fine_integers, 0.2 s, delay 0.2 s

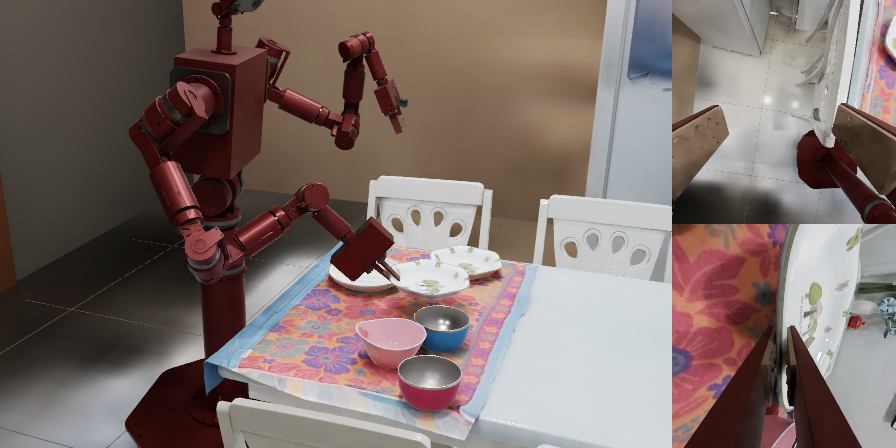R 539 -301 90, 73 9 -67, 67 7 74, 5. L 465 411 292, 39 -1 -92, -2 -100 1, 74. Base. Head -31 53. Camera 738 -2042 863, -18 92 -34, 98 19 0
53940,-30051,8970,16505,18375,8180,521,46518,41119,29187,30667,-233,6280,7395,0,0,0,-5340,9189

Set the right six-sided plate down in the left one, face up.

54799,-27447,9031,16395,18501,8027,0,46512,41126,29190,30668,-227,6271,7395,-5,-6,1,-5327,9195
